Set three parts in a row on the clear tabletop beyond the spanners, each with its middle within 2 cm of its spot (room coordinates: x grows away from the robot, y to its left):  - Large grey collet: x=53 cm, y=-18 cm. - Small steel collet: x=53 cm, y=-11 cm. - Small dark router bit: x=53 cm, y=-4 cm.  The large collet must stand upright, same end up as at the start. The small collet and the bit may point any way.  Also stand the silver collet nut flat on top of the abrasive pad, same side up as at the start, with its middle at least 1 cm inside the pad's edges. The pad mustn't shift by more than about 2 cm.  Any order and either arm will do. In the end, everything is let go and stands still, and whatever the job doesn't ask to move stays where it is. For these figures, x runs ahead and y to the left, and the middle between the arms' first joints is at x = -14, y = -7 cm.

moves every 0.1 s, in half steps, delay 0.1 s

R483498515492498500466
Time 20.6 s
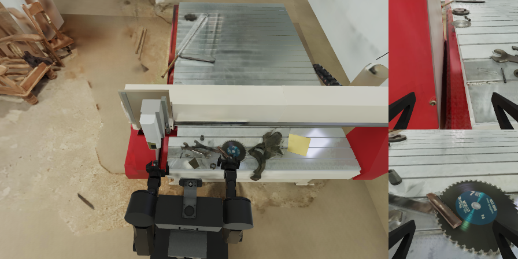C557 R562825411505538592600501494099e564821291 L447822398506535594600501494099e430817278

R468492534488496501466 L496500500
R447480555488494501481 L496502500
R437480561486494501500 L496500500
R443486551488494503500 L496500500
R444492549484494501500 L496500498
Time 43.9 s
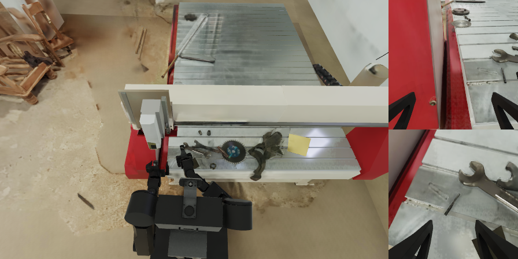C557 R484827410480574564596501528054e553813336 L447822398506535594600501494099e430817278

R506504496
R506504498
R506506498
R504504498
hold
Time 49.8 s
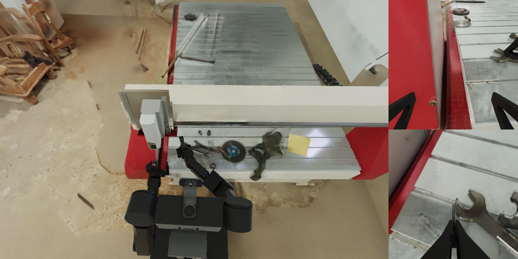C557 R483828430476573564594502534004e554804352 L447822398506535594600501494099e430817278

R535508566498500496496
R530508569496496498496
R536504572
R542504576498500496496
R536508572
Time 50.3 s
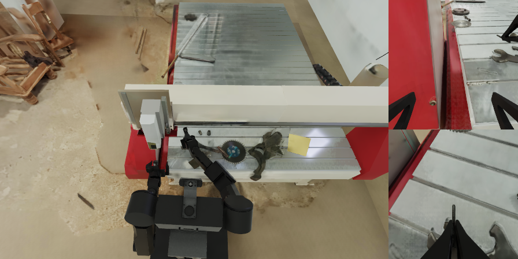C557 R489827446473572563593501538004e556796361 L447822398506535594600501494099e430817278

R538508570496500496496
R534514568496498498496
R527520565498498498496
R525526555494500496496
R508520532494500498496
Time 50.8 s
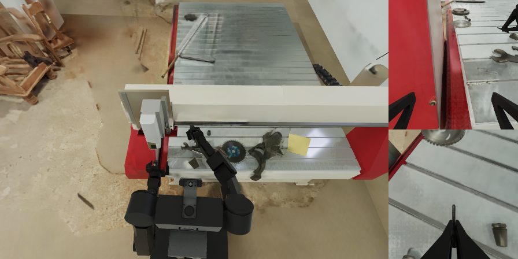C557 R498829463472572563591499541004e556786370 L447822398506535594600501494099e430817278

R491522514
R484530505
R486536501
R488526501
R488518501e485482513
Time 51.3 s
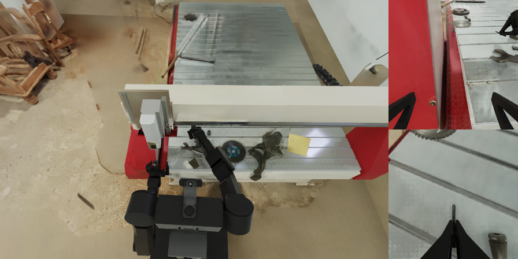C557 R500835467473573562591499541004e553781373 L447822398506535594600501494099e430817278

R486514501498498500496e485480513
R490514503500494494496
R492518502
R488518499
R482510497
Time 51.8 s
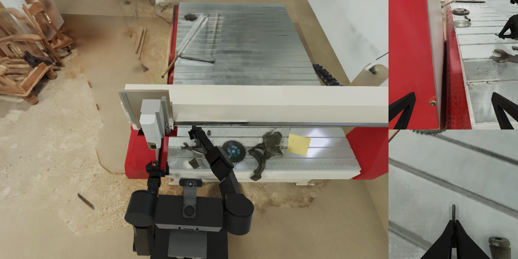C557 R501839468472573562591500541004e551779375 L447822398506535594600501494099e430817278

R482502497
R482498499
R482498497
R482498497
R484498499
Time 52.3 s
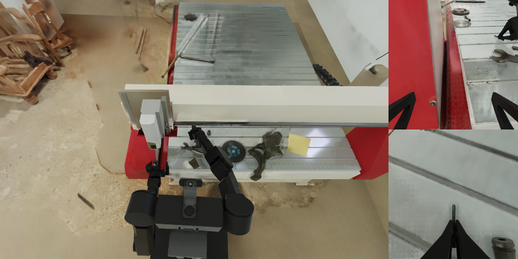C557 R500839468472574562591500541004e550778375 L447822398506535594600501494099e430817278

R490498501
hold
hold
hold
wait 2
R502502498500500500522
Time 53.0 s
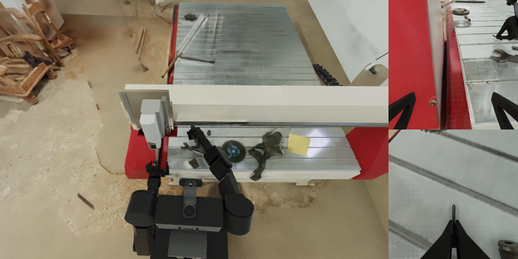C557 R498839468472574561591500542004e549778375 L447822398506535594600501494099e430817278

R502502498500500500522
R500500498500500500516
R502502500
hold
hold
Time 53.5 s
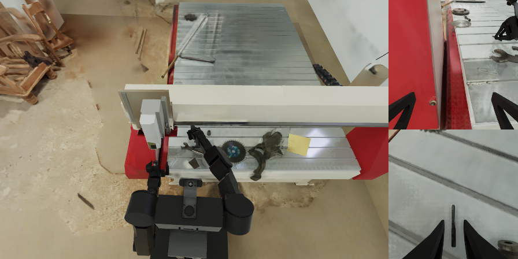C557 R498839468472574561591500542024e550778375 L447822398506535594600501494099e430817278

hold
R507476488
R511452477
R518424461504490504540
R529418446502484502540
R537434442504484502538
R533456442504484504519
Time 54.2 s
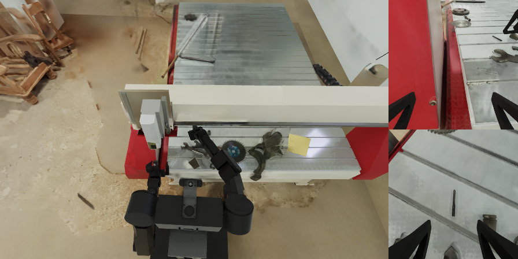C557 R504825458469576557588499548070e566784369 L447822398506535594600501494099e430817278

R529476436500486502508
R537486436500488500500
R541486440500486502500
R547488440500488502500
R549488441500490500500
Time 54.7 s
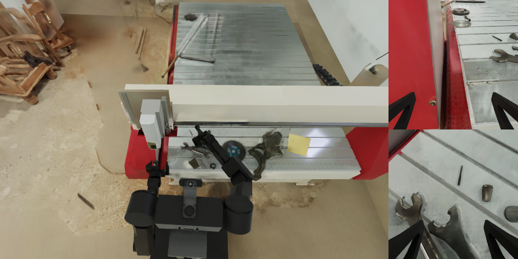C557 R511823443463577551581500559077e581788360 L447822398506535594600501494099e430817278

R545490438500488500500
R541488440500486500500
R545490440500488498500
R547490440500490498500e553506447
R545492438500488498500e551504443
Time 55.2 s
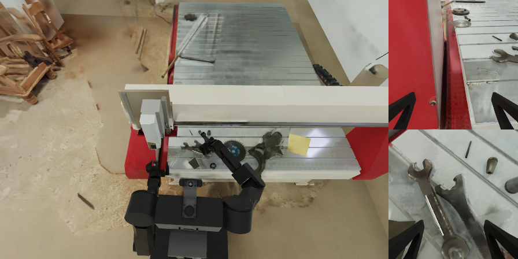C557 R522822426458579544573500569077e597788349 L447822398506535594600501494099e430817278

R543496438500488500500
R547498440500488498500
R551498439500490498500
R547500440500490498500
R543502440500488498500
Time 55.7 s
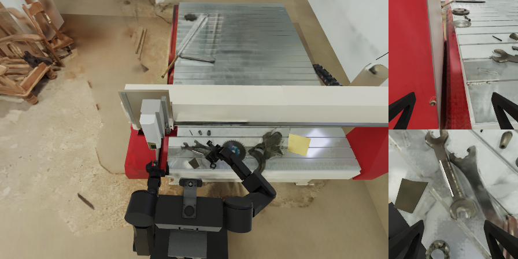C557 R532823410454581537564501577077e608786337 L447822398506535594600501494099e430817278

R539502448500490498500
R532500464500494498500
R525496471500496498500
R521494475502496500500
R523498475502496500500
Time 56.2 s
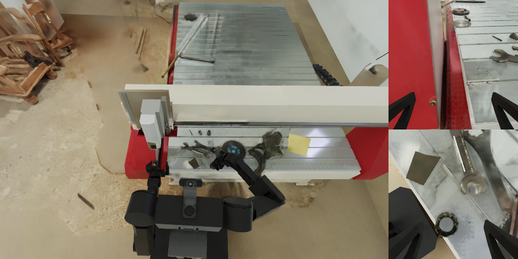C557 R537824401453582533558501581077e616783330 L447822398506535594600501494099e430817278

R523500481500498498500
R517498485
R513494487502498500500
R515496485
R517498489500498498500
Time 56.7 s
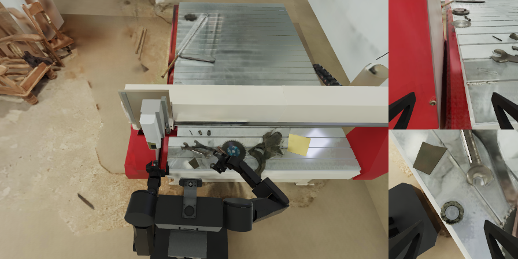C557 R541825396452582532556500583077e619781326 L447822398506535594600501494099e430817278

R515498489
R512496493
R510496495
R506496498
R506496500
